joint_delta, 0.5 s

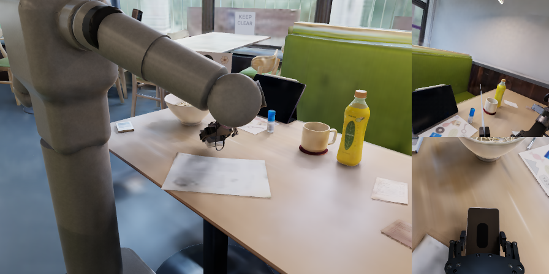R joints 43 63 -71 -103 44 20 29, 395 -109 56, 24 69 -68, 95 -33 0, 61. L joints 5 29 -11 -112 -42 32 -45, 448 171 264, 63 -78 -3, -75 -61 27, 2. Camera -290 -893 511, 58 70 -40, 77 -64 0

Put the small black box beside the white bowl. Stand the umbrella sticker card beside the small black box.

R491247555538583770221483 L471511512515517480497498
